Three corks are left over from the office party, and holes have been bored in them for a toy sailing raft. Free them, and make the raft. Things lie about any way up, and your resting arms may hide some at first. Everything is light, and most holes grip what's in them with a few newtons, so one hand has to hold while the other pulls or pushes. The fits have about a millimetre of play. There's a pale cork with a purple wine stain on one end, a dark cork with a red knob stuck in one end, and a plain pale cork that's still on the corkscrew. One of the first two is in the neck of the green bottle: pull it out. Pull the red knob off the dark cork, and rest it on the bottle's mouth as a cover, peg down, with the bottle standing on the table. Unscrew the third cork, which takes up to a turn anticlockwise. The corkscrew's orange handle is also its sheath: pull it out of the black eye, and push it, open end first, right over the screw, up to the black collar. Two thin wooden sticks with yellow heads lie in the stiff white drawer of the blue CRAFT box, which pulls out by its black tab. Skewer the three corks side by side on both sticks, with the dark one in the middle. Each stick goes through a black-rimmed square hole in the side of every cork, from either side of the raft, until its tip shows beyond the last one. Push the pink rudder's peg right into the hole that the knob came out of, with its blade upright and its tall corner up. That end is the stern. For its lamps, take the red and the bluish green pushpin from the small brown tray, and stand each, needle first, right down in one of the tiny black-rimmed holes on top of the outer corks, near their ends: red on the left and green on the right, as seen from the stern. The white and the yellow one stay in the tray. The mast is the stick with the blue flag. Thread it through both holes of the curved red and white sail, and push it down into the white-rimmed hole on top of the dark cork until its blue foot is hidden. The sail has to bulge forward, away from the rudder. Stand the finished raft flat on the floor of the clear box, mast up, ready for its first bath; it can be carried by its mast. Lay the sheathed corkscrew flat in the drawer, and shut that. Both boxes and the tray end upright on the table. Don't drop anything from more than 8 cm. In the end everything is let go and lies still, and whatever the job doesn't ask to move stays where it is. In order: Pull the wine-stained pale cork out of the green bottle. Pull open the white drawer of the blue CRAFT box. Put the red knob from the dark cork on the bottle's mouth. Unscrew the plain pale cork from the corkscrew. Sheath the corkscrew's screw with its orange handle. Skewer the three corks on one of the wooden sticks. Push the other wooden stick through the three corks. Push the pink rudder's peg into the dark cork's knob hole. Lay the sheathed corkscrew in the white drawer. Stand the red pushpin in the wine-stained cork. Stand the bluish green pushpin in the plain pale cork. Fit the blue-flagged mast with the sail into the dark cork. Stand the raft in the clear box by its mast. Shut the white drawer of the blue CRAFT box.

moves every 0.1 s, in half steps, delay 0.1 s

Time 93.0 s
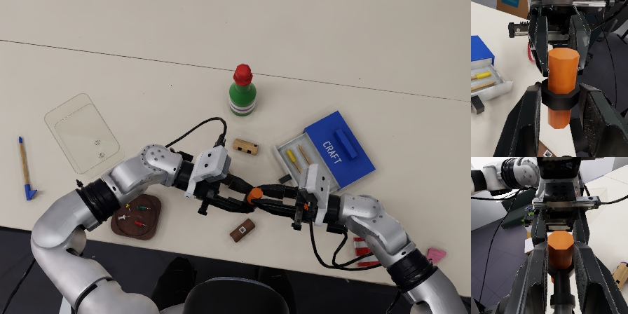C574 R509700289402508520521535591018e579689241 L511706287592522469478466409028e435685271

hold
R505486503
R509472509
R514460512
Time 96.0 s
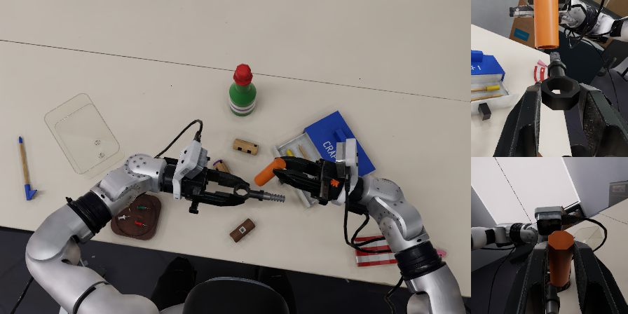C574 R518686300406482528518544588019e578690244 L507703291599499484485460410028e432689265

R538486537496512539490 L468486527485476470490
R533488533496512539490e475544506 L468486529485476470490
R529490530496512539490e470548504 L470488527486476472490
R519496517496506525490 L481494519489484481490
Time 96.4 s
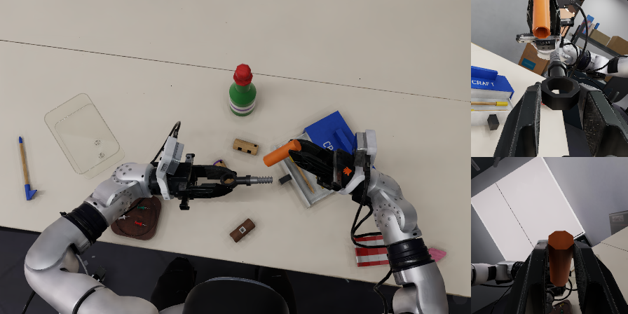C574 R524683307416460536512550585019e574696245 L501701296598480499490454412028e430693261

R510500511497506519490 L482494515489486483490
R503502506497506521490 L482496515489486483490
R501502506498506525490 L480498513489484483490
R501500504498504514490 L487500508495490491490
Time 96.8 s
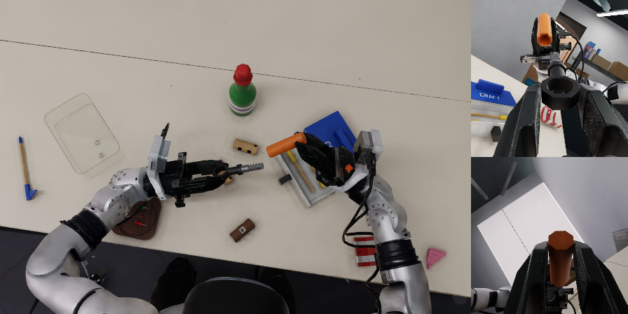C574 R526683309425448541509554584019e570702245 L498699299595469509492450414028e430695259

R494504499499502508490e479526495 L491500505495492493490
R487506496499502508490e476530491 L491502505493492491490e504522483
R481508493499500506490 L489502506490490487490e505526479
R479508493499500506490 L489504506490490489490
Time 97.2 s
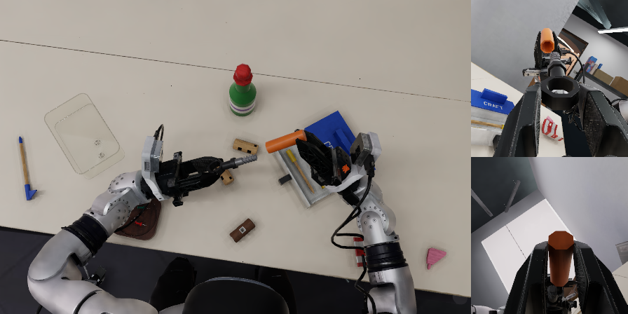C574 R526683310432442544506556583019e567707245 L496698301591462517494447415028e430697257

R481508493 L493504505495494495490
R485506492 L496506501
R487506492 L498506500
R487506492 L500506498
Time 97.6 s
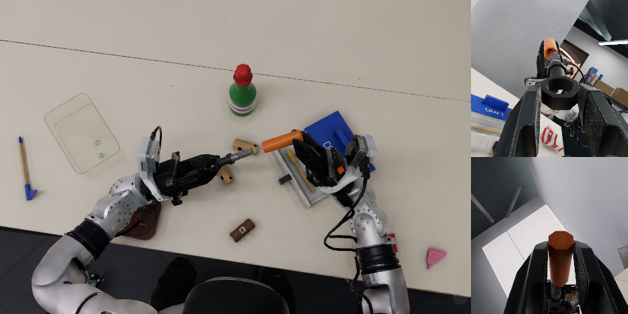C574 R525683310434440545505556582019e565708244 L495697302589459521494446416028e431700255

R487506492 L499508496
R487506492 L499506496
R489506494 L499506496
R493504497 L501504496
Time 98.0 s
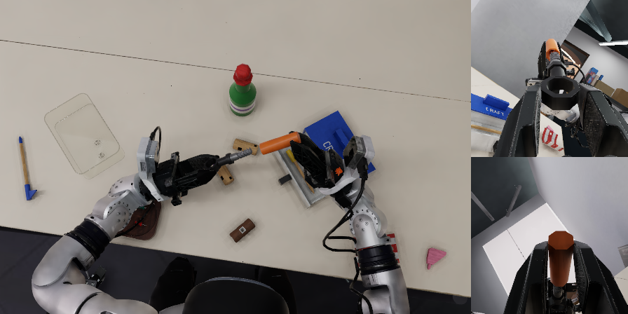C574 R524684310433440544505556583019e565709244 L495698302589459521495446416028e431700255

L502504498
L502504498
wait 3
R494498501
R488498502501498496490
R484498500501496494490
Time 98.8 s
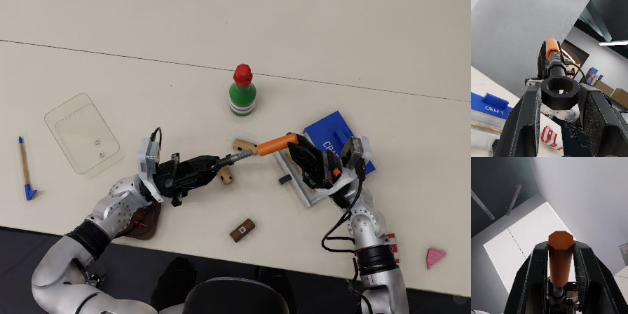C574 R523684309433440544504556583019e565709244 L495698302589459521494445417028e431700255

R488498502501496494490
R494498501
hold
hold
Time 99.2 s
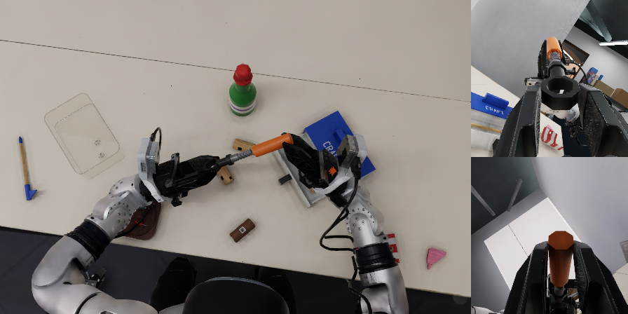C574 R521684309431442542504556583019e565708245 L495698302589459521495445417028e431700255

hold
hold
hold
hold
hold
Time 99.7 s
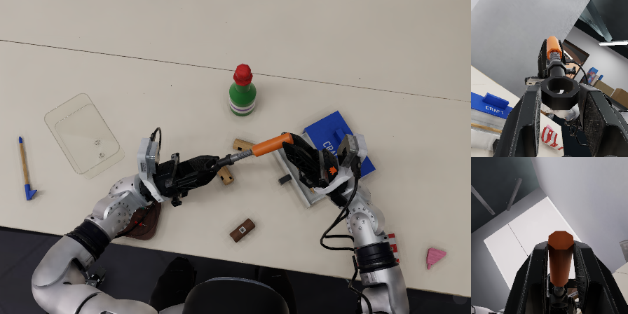C574 R521684309430442542504556583019e565708245 L495698302589459521495445417028e431700255

hold
R498500500
R494502501
R492504499
R492504499
R485508496
R477510495
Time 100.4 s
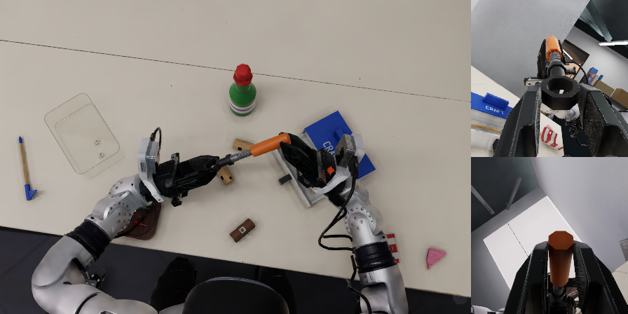C574 R520685310430443542504556583019e564709245 L495698302589459521495445417028e431700255

R473512492
R473516492
R481512493
R483510494
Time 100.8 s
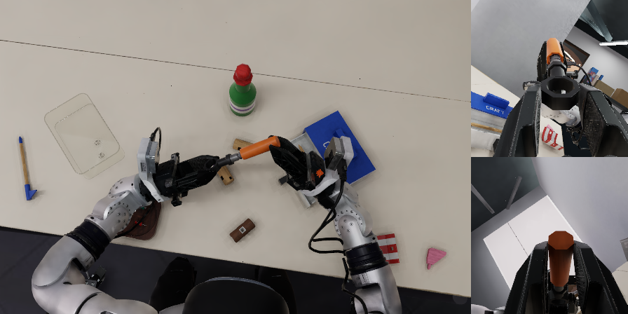C574 R516686309430442542504555583019e562710245 L495698302589459521495445417028e431700255

R483510494
R481512495
R487508496
R487508496
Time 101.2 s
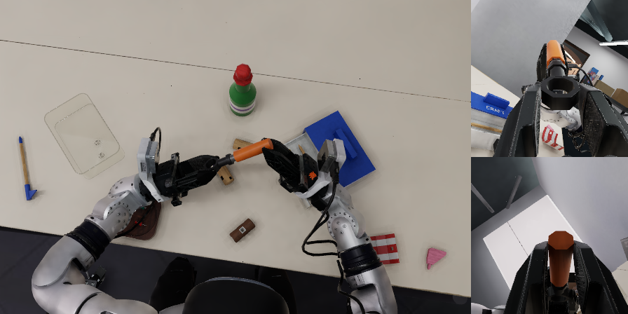C574 R513687308430442542504555583019e561711245 L495698302589459521495445417028e431700255

R485508494
R481510493
R483510492
R489506496
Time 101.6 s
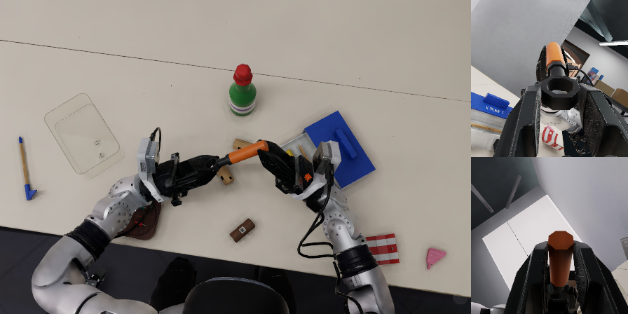C574 R511688308430442542505555583019e560712244 L495698302589459521495445417028e431700255

R489506496
R489506496e489508496
R489506496
R489506496
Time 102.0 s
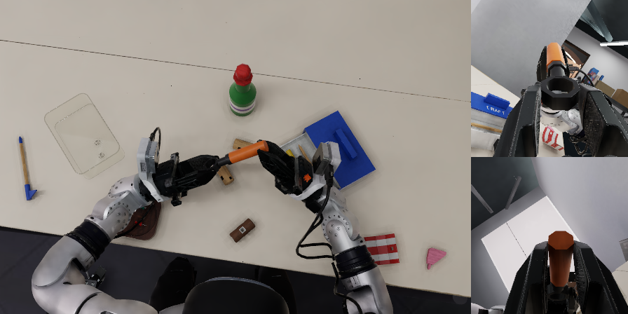C574 R511688308431441543506555584019e559713244 L494698302589459522495445417028e431700255

R491504495
R491504495
R491504495
R491504495
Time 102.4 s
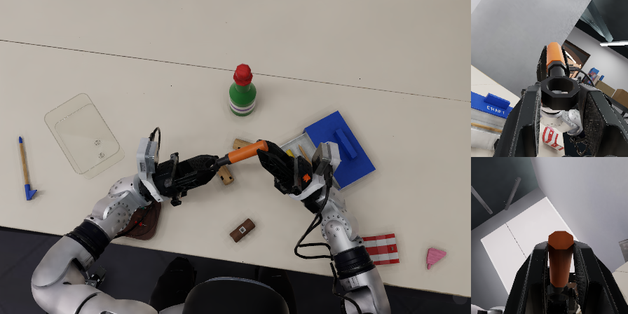C574 R511688308431442543506555584019e559713244 L494698302589459522495445417028e431700255

R493504497
R493504497
R493504497
R493504497
R493504497
R493504497
R493504497 L502498498500500500516
R493504495 L502498500500500500516
R495504497 L502498500500500500514
R509494503 L497502507
R509496503 L497502507
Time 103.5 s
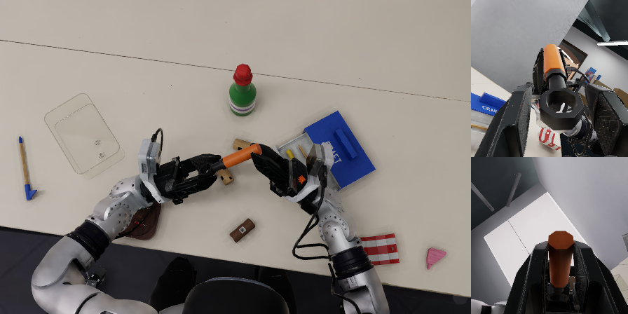C574 R509690307429443542504556583019e558713244 L495698301589459520493445417043e431700255

R509496503 L497500505
R506498501
hold
hold
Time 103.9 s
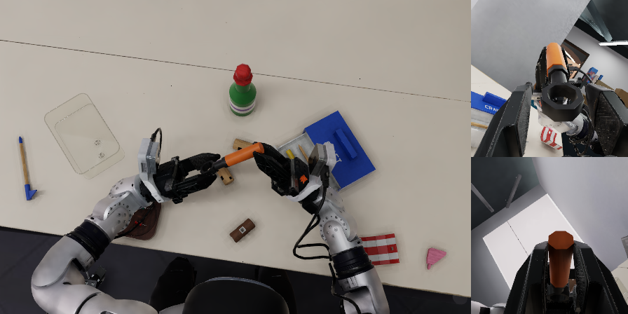C574 R510689307430443542504555583019e558713244 L495698302589460521495444417043e431700255

L473512494
L446524488
R508504499506502487490 L448526492496492513500
R518506495512506472490 L465518499492484526500
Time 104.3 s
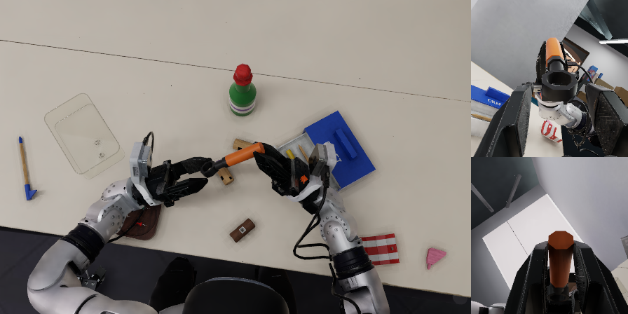C574 R510689307430443542505555583019e559713243 L490701300590462522496444417043e429698253

R523506494516506461490 L488512502491482534506
R523502493518506459490 L499512504489482534506e477470471
R523504493518504461490 L507518507489480534507e484478476
R523502493520502461490 L511520508489482538500
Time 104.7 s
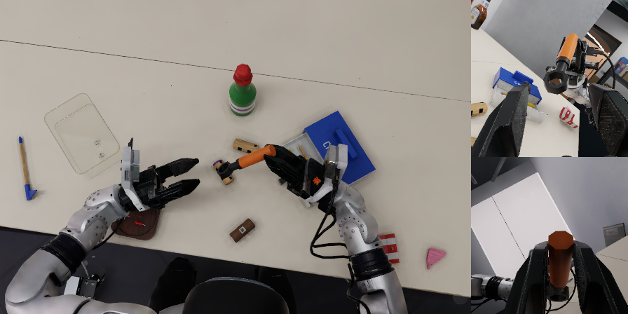C574 R515691306420456541519546587019e565709242 L487705301592482534517440422049e424692249

R527502492520502459490 L516522512490482540505
R529502494520502459490 L520528511487482538500
R531502493520502459490 L524534513487482538505
R533502493520500459490 L526534512486482541500
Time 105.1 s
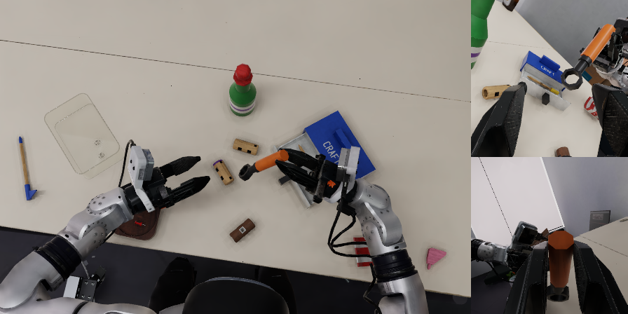C574 R520692304412473538530530591019e571703241 L489709304589506545540442429055e423688248

R535504493520500459490 L528540512484482541505
R536506495520500459490 L528542512484482541500
R538508494520498459490 L530544514484482541505
R540508496520498457490 L530548512484482541500
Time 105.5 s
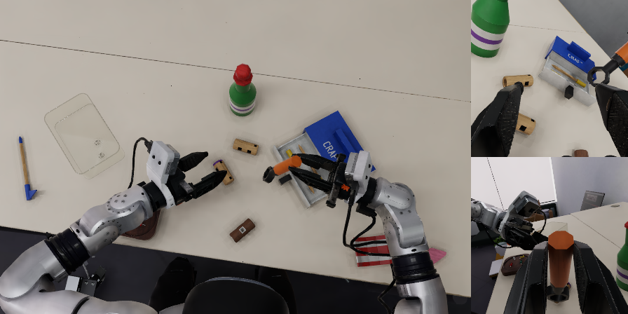C574 R525695302406492534533512593019e576697240 L494714307579530554561450438060e424688253

R542508496520498457490 L528548514484480541505e539538547
R544508496520498457490 L528550512482480541500e548540551
R546508495518498455490 L526548512482482543500
R546508497518498455490 L520548515484480545500
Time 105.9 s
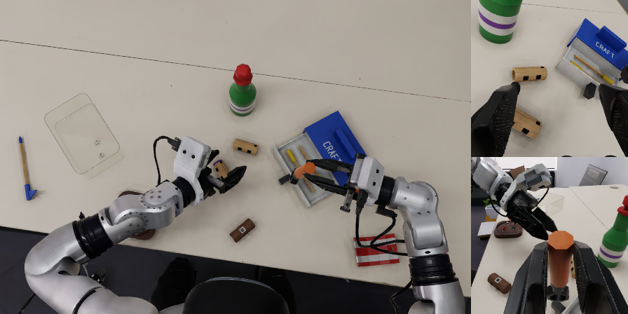C574 R532697300406514531531494595019e579691239 L501720311563551559578462450065e432694262

R546510497518496455490 L516550514482480545500
R546512497516494457490 L512546514484480545500
R548512495516494455490 L508542515484480545500
R550514495514494456490 L508540513484482545500e580516533
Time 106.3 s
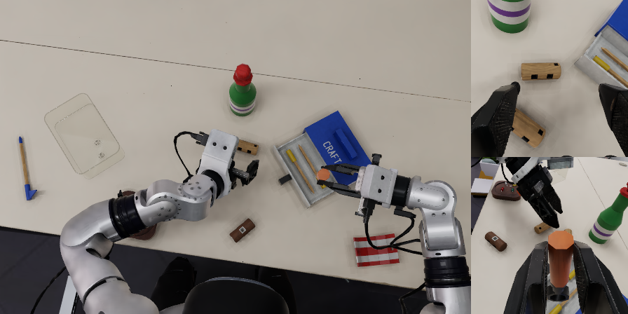C574 R539700298411536528522479595019e581686238 L505726314541569560590480462065e444696272

R550516495513494454490 L502540516486482539500e574518521
R550516497511494454490 L501540520489486534500
R552516494511494454490 L493522519495490521500
R552516494509494454490 L497510509498496510500
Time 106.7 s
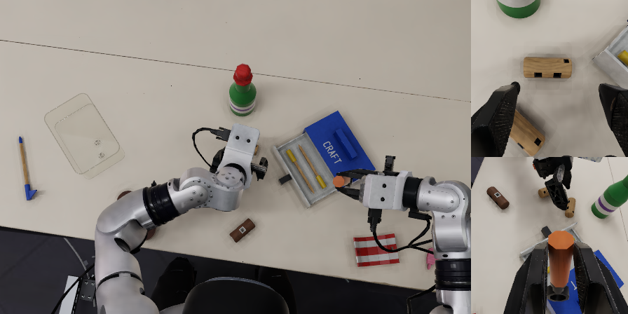C574 R546704296422557526509468594019e582682237 L507733316520580557596496472065e455699276

R552516494509492454490 Le511514492
R550516497507492454490 Le513518490
R552516496507492454490 L504498501
R552518494505492453490 L499494506
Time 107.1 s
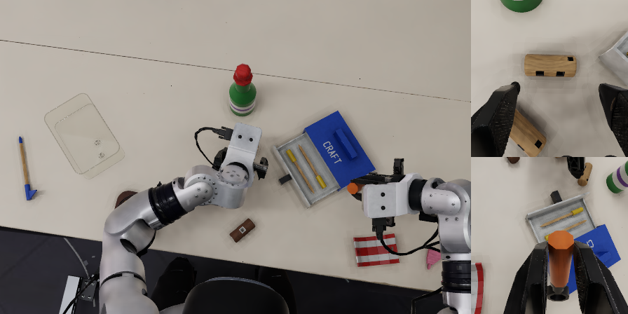C574 R554707294438575524493464593019e582678236 L507734316517581556596498473065e458700276

R552518494505492453490
R550518495503492453490e501470494 L504498499
R552518494503492453490e499470496 Le511518490
R551522492501492453490 Le510520488
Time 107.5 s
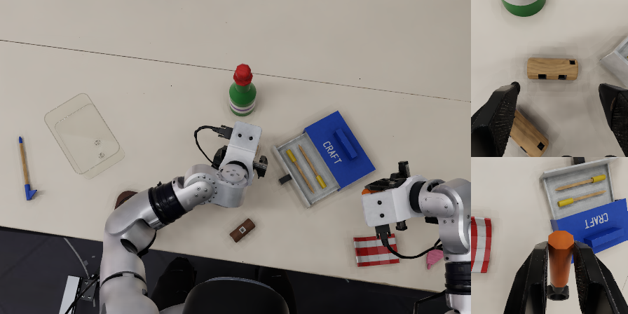C574 R561711292459589521476467591019e582675236 L507733317517581557596499473065e458700276

R549524493499492454490
R550518495499492454490 L494500503
R550516495499492454490
R552516494497494452490 L502502498
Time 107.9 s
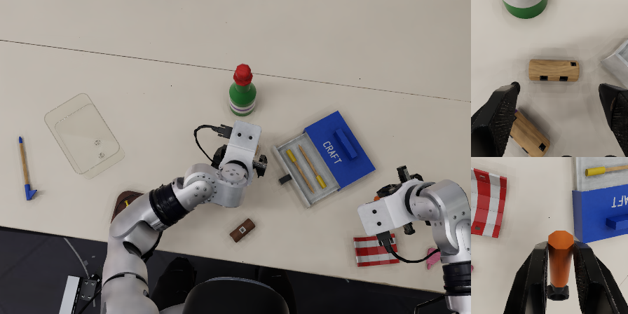C574 R568715290482597517461477589019e582673236 L506733317517581557596499473065e459702275

R552516496497494452490 L502502498
R552516496497494452490 Le510516488
R560526493496494458490e500492500 Le510516488
R568534492497496464490e499490496
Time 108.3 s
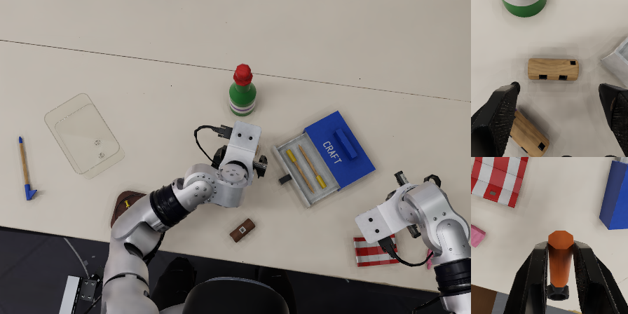C574 R575720288508599513450492586019e582673236 L507734317517581556596499472065e460703274

R571546489499500478490 L494498503
R571556485500502488490
R567552488503504493490 L504500497
R555538492503504495490
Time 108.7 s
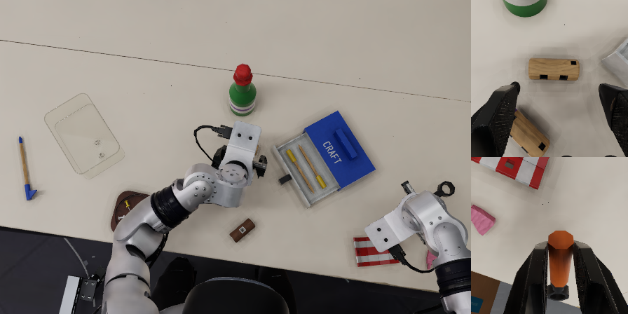C574 R584729285518598511447500585019e582673235 L506733317517581557596499473065e461704273

R542532498503504495490
R528532500 Le511512490
R522532501 Le511512490
R522524501503504495490
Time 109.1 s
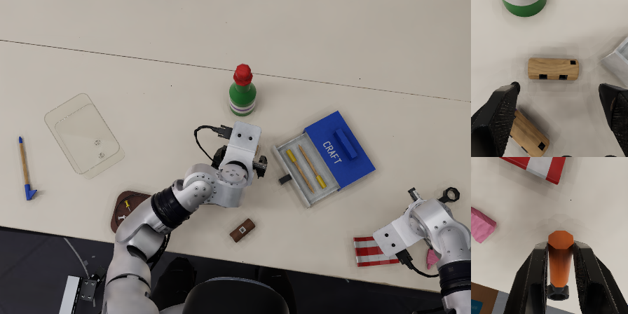C574 R589736284518598512447500585019e582675235 L507733317517581556596499472065e461705273

R520518501503504495490 L496500503
R520514501503506495490
R518514501501506496490
R518512501501504496490
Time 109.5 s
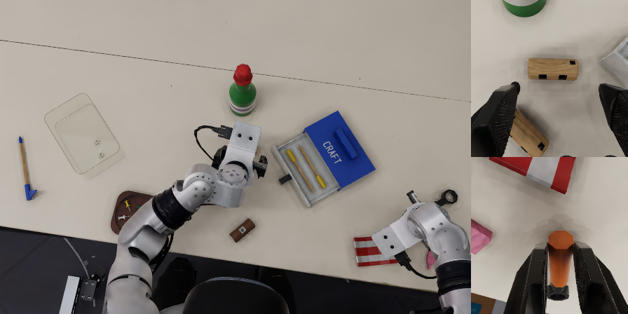C574 R590740284519597512447500585019e582676236 L507733317517581557596499473065e462705272

R518510501501504496490
R518510501501504496490
R514508500
R512506498 Le507508493
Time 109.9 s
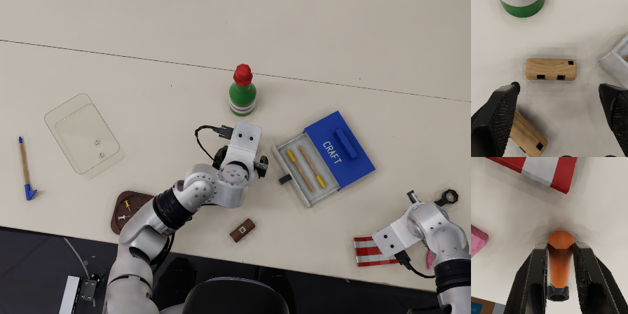C574 R591741284520597512447500585019e582678236 L507733317517581557596499472065e463706272

R510504497 Le507508493
R510504497 L496500503
R510504497
R512504496
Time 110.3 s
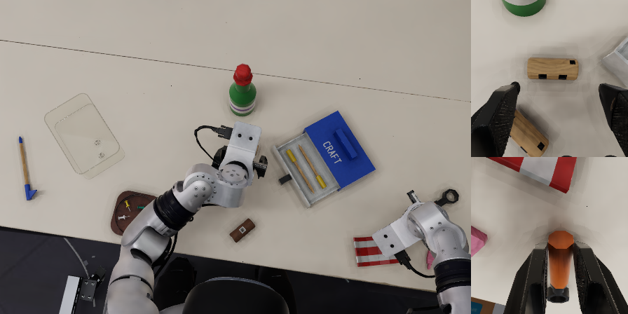C574 R591742284520597513447500585019e582678236 L507734317517581557596499473065e463706272

R510504497
R508504497
R507504495
R507504495
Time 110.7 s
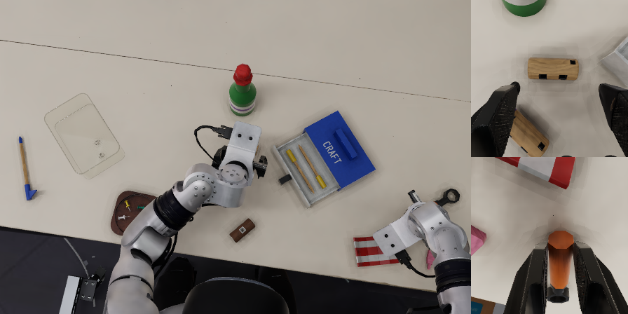C574 R591742284520597513448499585019e582678236 L507734317517581557596499473065e463706272

R505504495
R505504495
R505504495
R505504495
R505504495
R505504495
R505504495
R505504495500502498516
R505504495500502498516
R503504495500502500513
hold
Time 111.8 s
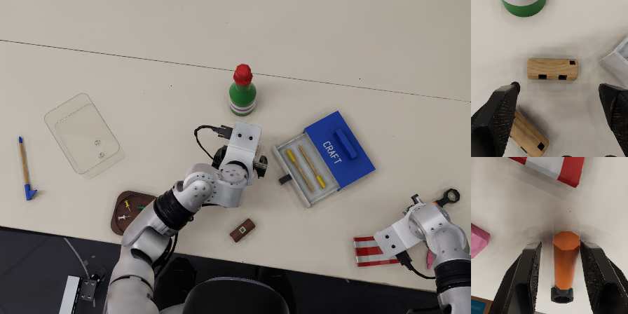C574 R592742284521597512449500586032e582678236 L507733317517581557596499473065e463706272

hold
hold
hold
R493472497
R489444494
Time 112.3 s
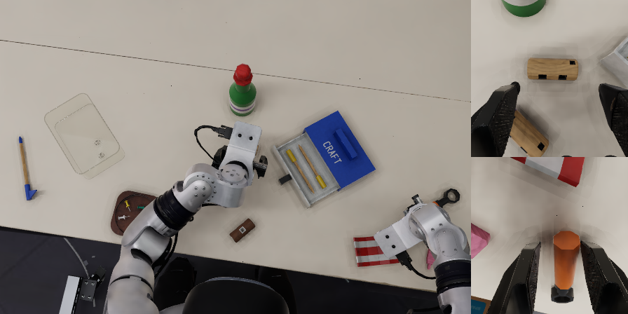C574 R592742284521597513449500586032e582677236 L507733317517581557596499473065e463706272

R481442497504510512500
R481456507509522521500
R479470511512532528500
R479472509515536530500
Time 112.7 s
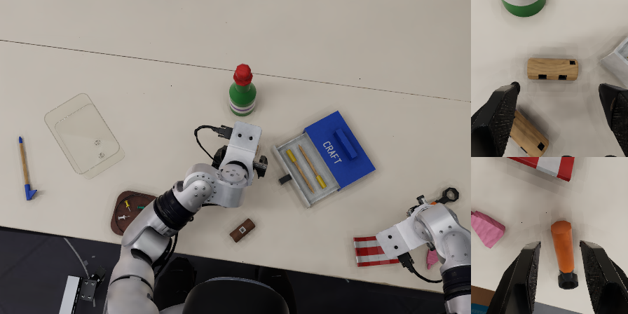C574 R590735282516598512455496589033e583673233 L507733317517581557596499473065e463706272

R477474509515536530500
R472476512515536530500
R464478515515536530500
R464480515515536530500
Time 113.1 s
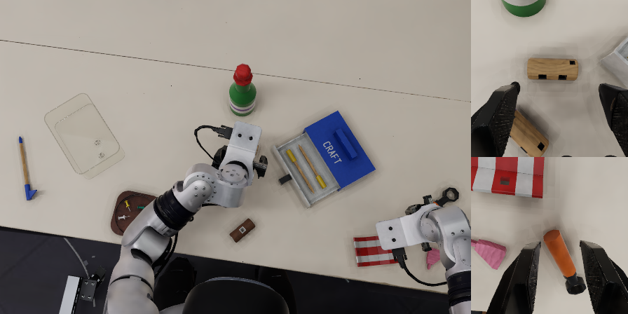C574 R586733282502599516477485596033e583671231 L507733317517581557596499473065e463706272

R462480516516536528500
R460482518516536528500
R454484517515536530500
R452484517515536530500
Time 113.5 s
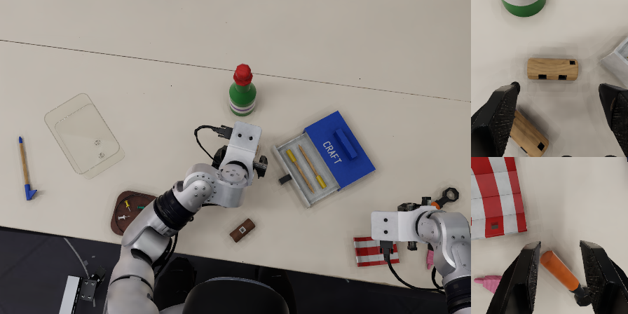C574 R579731284490597524501476597033e582669230 L507733317517581557596499473065e463706272

R452486517515536530500
R452488519513536530500
R452490519513536530500
R452490519512536528500
